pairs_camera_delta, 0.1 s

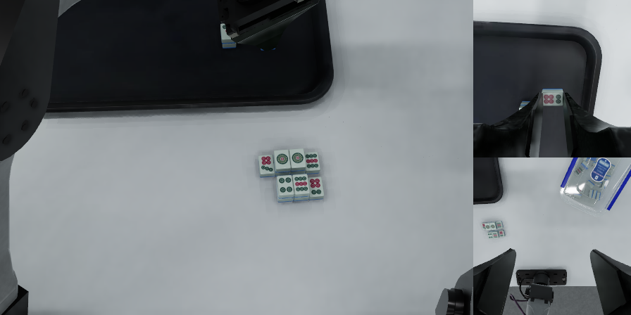R 269 -172 533, -1 -6 100, 100 1 1, 87. L 38 -144 782, 54 28 79, 11 91 -40, 23. Camera 717, 1 -43 -90

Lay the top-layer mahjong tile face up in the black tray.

R: position x=+0 y=+0 z=+0 | L: position x=-7 y=-14 z=+16 rotation rx=-2.1 ry=+1.1 rz=+1.3 grip=-11
